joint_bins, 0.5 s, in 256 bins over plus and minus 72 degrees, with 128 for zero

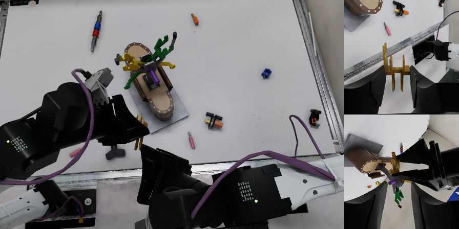R joints 98 70 69 -46 32 -76, 76 15 267, 44 64 -62, 12 64 75, 38. L joints -50 57 56 -39 8 -52, 143 47 228, 37 -68 -63, -20 -72 66, 39. Camera -30 -28 804, 33 -1 -94, -7 -100 -1

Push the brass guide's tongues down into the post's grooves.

128 128 128 128 128 128 117 128 128 127 128 128 128 0
